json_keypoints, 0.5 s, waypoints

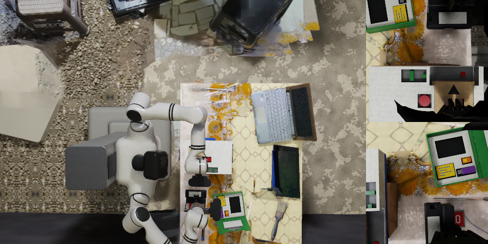R 247 -219 97, 0 0 -100, -3 -100 0, 22. L 250 -6 99, 0 -1 -100, -100 2 0, 6. Camera 201 215 1998, -1 -3 -100, 100 0 -1
{"right": {"points": [247.2, -219.4, 216.6, 247.7, -198.0, 96.7, 246.6, -239.8, 96.5]}, "left": {"points": [249.8, -4.8, 218.6, 237.2, -5.5, 98.6, 262.8, -6.1, 98.6]}}

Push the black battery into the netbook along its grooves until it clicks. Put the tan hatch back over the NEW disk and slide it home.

{"right": {"points": [246.3, -216.9, 216.3, 247.0, -204.2, 96.2, 246.0, -231.3, 96.4]}, "left": {"points": [251.6, 6.0, 218.6, 242.0, 6.4, 98.6, 262.0, 6.0, 98.6]}}
